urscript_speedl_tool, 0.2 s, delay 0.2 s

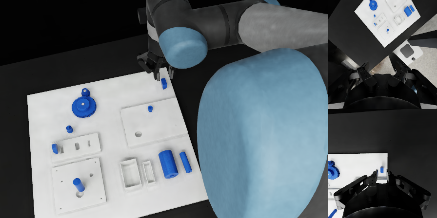R 6 688 513, 0 100 0, 97 0 23, 28. L -285 433 96, -2 100 0, 90 2 -44, 85. Camera 757, 1 86 51, 100 -1 0

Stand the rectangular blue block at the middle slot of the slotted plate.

speedl(in_tool([-0.002, 0.001, 0.016, 0.00, 0.00, 0.00]), a=5) # right
rq_move(171) # right
speedl(in_tool([0.000, 0.000, 0.000, 0.00, 0.00, 0.00]), a=5) # left
rq_move(0) # left
